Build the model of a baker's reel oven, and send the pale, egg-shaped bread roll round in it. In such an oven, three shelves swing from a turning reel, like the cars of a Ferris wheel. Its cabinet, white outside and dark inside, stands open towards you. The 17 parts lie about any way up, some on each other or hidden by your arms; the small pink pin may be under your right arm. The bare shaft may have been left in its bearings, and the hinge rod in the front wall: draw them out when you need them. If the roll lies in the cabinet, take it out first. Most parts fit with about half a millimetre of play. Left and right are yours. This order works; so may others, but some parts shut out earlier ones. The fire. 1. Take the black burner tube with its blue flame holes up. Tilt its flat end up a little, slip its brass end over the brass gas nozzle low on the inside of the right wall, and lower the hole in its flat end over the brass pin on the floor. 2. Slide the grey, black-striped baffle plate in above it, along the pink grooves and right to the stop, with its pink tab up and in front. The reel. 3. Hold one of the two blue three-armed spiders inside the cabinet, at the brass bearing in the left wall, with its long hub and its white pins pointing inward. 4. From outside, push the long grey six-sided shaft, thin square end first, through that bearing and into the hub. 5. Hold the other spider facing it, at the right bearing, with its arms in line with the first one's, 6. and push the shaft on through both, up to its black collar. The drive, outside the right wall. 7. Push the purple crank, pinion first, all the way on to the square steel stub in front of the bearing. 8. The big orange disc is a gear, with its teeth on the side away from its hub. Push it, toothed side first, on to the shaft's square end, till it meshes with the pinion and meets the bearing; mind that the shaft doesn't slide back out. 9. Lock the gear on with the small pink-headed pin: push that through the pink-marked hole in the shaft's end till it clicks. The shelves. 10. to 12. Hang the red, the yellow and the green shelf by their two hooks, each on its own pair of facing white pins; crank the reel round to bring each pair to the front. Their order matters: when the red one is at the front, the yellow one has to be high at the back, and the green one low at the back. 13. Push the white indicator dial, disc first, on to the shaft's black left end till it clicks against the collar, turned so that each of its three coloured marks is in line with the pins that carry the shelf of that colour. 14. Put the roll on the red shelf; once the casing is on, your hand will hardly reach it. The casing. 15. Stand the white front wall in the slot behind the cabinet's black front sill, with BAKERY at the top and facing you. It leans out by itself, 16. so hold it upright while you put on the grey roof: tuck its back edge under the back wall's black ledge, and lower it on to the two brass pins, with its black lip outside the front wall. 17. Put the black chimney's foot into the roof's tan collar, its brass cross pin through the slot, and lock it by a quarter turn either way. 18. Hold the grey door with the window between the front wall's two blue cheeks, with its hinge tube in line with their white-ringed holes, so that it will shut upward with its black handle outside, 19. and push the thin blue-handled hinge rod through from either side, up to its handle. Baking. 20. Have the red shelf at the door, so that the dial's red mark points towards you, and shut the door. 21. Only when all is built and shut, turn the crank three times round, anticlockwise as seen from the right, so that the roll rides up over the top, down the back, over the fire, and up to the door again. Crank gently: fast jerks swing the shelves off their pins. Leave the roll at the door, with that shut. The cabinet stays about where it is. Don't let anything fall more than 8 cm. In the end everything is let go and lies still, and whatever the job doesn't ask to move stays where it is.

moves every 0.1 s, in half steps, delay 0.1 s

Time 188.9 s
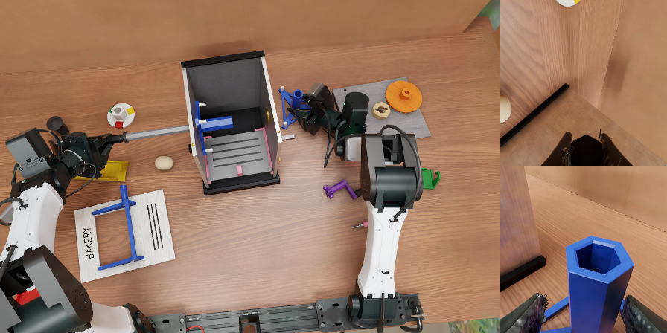C570 R526731377425527560562499578046 L413700337538557573488425565019

R503472514500542502500
R503466516504538502500
R503464518506534502500
R505470518506528500500
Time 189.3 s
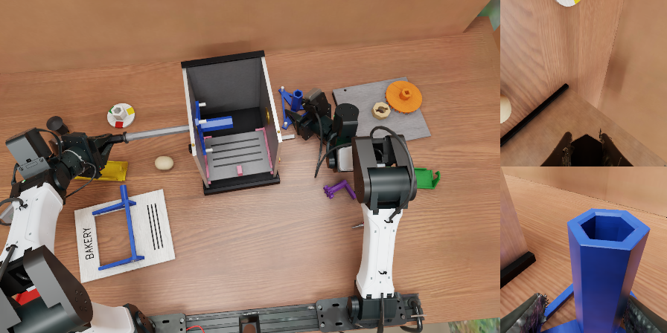C570 R525733377436529572575502566046 L413700337538557573488425565019

R505476514506522500500
R503480512506514500500
R501486510504508500500
R500490506
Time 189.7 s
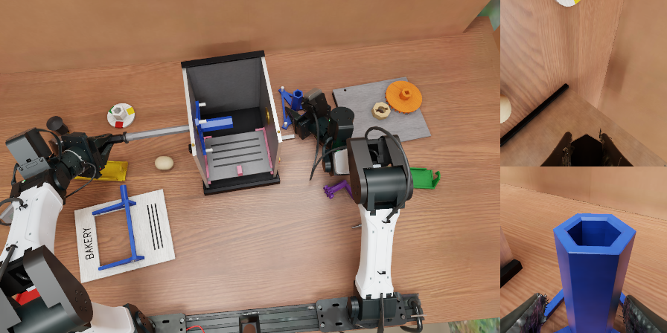C570 R526733378443528578581501559046 L413700337538557573488425565019

R498492504
R496492504
R496494504
R496494504
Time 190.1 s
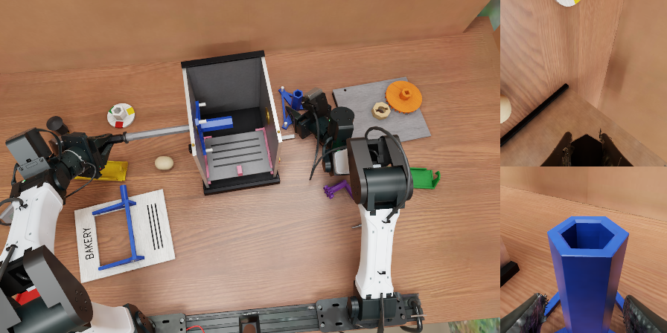C570 R526733379444527578581501558046 L413700337538557573488425565019

R496494504
R496494504
R496494504
R496494502
R496494502
R498494502
R498494502
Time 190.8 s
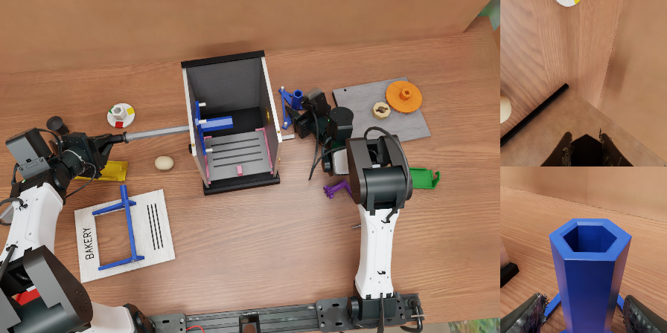C570 R526733379444527579582501558046 L413700337538557573488425565019

R498496502
R498494502
R498496502
R498494502
R498494502
R498496502
R498494502
R498494502
R498494502
R498494502
R498496502
R498494502
R500494502
R500494502
R500494502
R500494502
R500494502
R500494502
R500496502
R500496502
R500496502502500500460
R500496502502500500460
R500496502502500500473
R500496502502500500473
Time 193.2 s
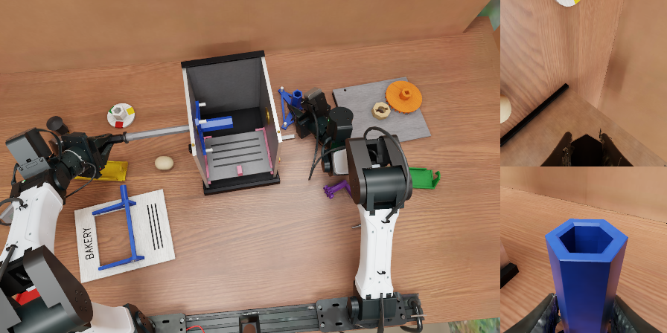C570 R526733379445527579582501557029 L413700337538557573488425565019

R498496502502500500473
R498496502
R500496502
R500496500
R498496500
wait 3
R500490500
R502486500
R502468500
R504452500
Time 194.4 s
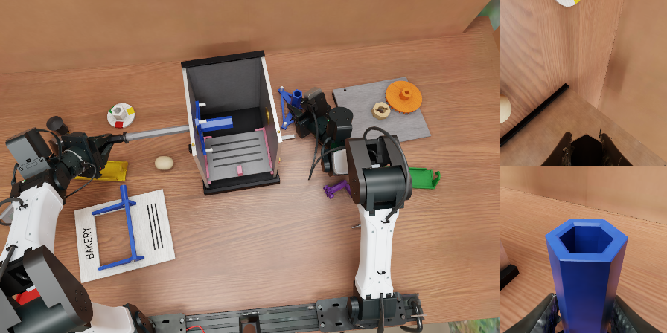C570 R526733379445527579582501557029 L413700337538557573488425565019

R510422501
R516400499504502500490
R525380494506506498490
R533372488506508498490
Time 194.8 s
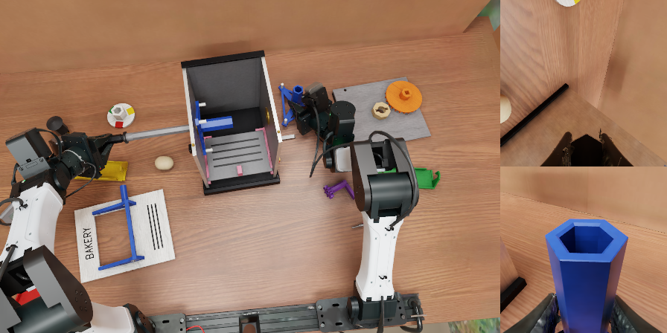C570 R526725378445529578582502557029 L413700337538557573488425565019

R546368479504512498490
R556368472502516498490
R557370456502518496490
R554374446502518494490
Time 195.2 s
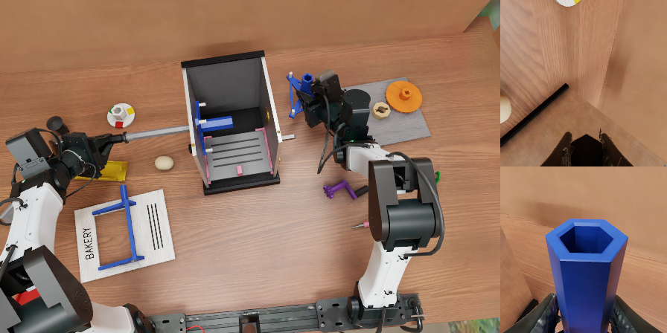C570 R531706374449531580585502553029 L413700337538557573488425565019

R549384433503518490490
R546394425503520488490
R544410413501520482490
R543420405501518480490
